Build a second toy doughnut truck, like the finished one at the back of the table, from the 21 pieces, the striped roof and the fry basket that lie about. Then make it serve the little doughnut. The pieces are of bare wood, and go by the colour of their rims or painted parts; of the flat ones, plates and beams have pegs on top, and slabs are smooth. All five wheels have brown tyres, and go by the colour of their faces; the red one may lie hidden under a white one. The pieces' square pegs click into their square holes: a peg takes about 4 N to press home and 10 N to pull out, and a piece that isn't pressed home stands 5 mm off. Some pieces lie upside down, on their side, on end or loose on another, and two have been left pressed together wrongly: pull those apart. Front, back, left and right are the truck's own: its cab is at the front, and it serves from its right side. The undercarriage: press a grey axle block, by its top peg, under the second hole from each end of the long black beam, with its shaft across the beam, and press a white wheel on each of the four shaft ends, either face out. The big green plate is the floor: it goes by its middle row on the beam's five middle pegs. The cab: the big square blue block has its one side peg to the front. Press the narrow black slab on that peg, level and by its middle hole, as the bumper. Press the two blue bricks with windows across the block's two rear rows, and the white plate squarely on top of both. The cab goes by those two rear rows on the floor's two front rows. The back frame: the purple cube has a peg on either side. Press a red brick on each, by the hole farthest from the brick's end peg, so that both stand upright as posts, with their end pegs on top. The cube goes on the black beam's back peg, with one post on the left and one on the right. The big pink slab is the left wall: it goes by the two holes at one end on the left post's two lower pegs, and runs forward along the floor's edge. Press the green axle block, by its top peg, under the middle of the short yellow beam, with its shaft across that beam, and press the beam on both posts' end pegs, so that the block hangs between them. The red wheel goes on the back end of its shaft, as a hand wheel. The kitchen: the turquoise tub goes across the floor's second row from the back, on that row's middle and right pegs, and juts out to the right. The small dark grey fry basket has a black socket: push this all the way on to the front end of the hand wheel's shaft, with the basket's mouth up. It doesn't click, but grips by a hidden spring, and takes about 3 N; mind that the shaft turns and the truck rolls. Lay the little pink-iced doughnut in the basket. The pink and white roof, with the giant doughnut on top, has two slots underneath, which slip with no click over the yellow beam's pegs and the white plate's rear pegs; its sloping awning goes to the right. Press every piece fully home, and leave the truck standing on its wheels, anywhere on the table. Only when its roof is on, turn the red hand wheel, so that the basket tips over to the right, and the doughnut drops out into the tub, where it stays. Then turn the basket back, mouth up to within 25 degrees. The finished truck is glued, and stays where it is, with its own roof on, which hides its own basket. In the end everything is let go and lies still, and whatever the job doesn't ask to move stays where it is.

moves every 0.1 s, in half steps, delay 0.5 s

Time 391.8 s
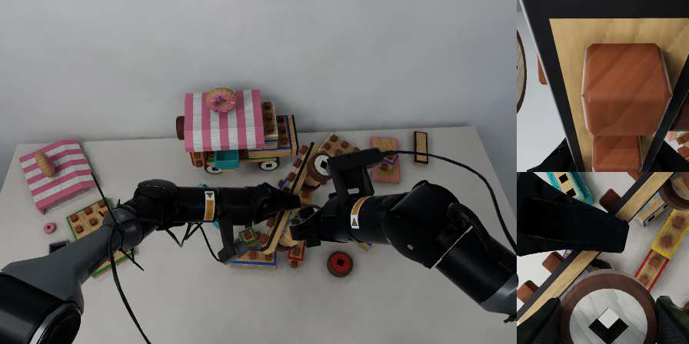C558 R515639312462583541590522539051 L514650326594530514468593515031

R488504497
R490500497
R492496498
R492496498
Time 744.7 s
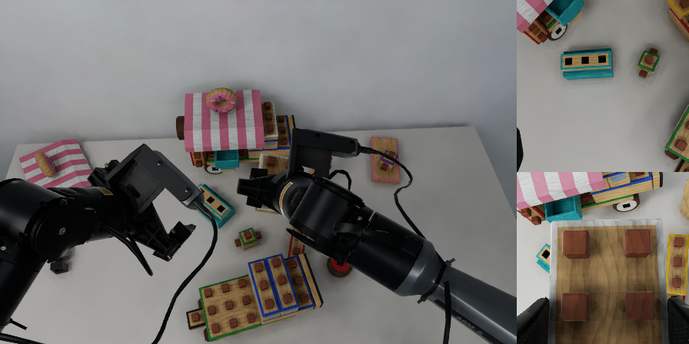C558 R502633322485578560598520499063 L463627313528583549574514434099

R499536448499480488490
R499546438499478486490
R500534454501484488490
R502530460501484490490
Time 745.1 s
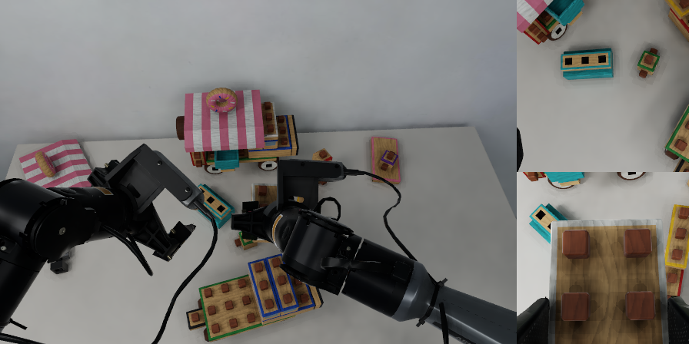C558 R501641313485581556599513508063 L463627313528583549574514434099

R504524466501486490490
R506524466503486490490
R506522470502488492490
R505514480502490494490
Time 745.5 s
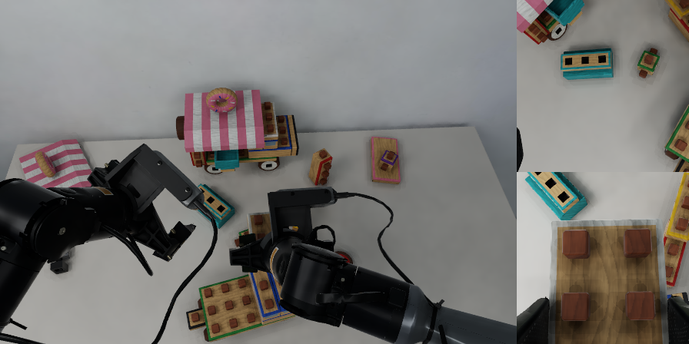C558 R501648304485584552598507517063 L463627313528583549574514434099

R505512488502494496490
R504512494504494498490
R502514496504496498490
R502512496504496498490
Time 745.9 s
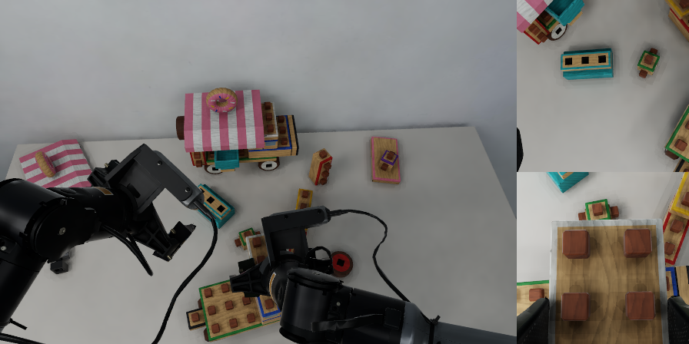C558 R501652298486586550597503523063 L463627313528583549574514434099

R502508498504496498490
R502510500
R502512502
R502508502
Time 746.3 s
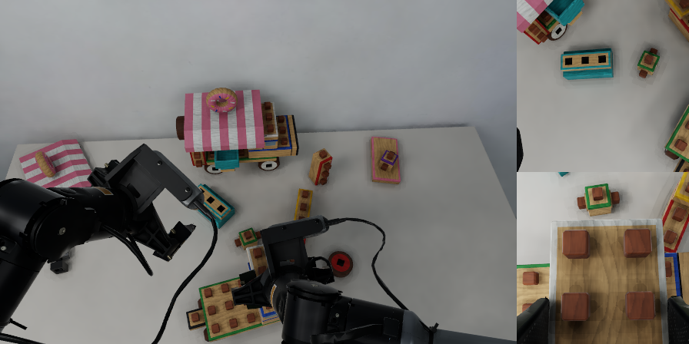C558 R502655296486586549597502525063 L463627313528583549574514434099

R502504502
hold
hold
hold
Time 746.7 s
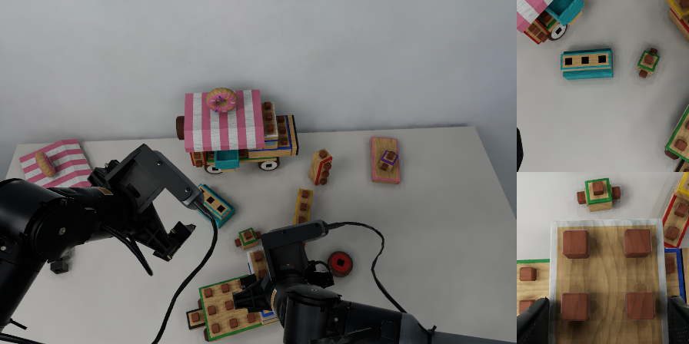C558 R502657296486586549597502525063 L463627313528583549574514434099

hold
hold
hold
R500500498
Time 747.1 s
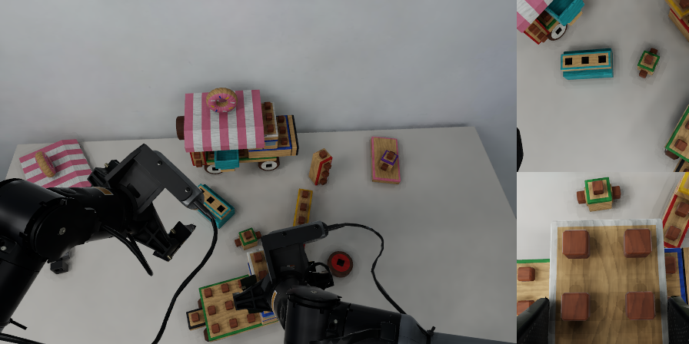C558 R502658296486586549597501526063 L463627313528583549574514434099

hold
R500502496
R500504494
R500504494
